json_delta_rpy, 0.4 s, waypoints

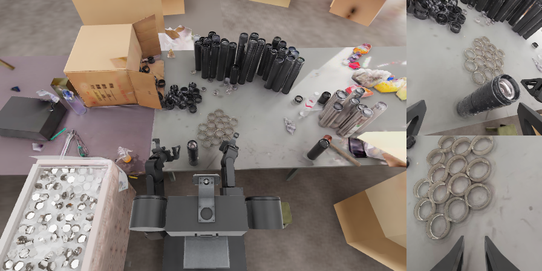R 494 -147 139, 70 -1 -71, -33 -89 -31, 22. L 400 179 279, 80 -40 -45, -18 -87 45, 99. Camera -153 15 1311, 52 -1 -85, -1 -100 0

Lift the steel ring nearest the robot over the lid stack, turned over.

{"right": {"position": {"x": 38.5, "y": 78.4, "z": -66.8}, "rotation": {"roll": 19.1, "pitch": 21.2, "yaw": -6.0}, "grip": 0.23}, "left": {"position": {"x": -6.2, "y": -80.9, "z": 44.8}, "rotation": {"roll": -21.1, "pitch": 5.0, "yaw": -10.4}}}
